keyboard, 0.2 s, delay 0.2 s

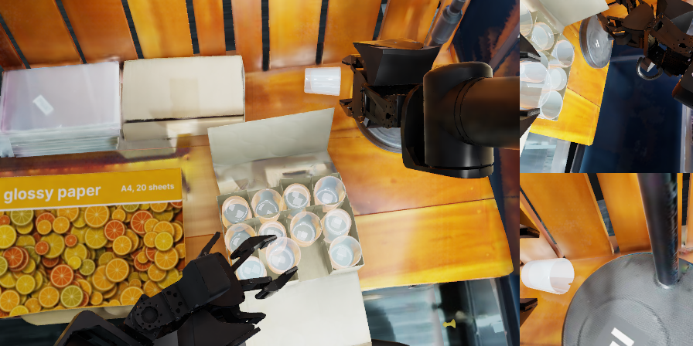R 147 887 423, -31 78 55, 1 58 -82, 58. L 26 845 128, 80 38 46, 50 0 -87, 45. Camera 974, 0 96 29, 100 0 0

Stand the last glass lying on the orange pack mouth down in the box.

R> r1 x1 L> x12
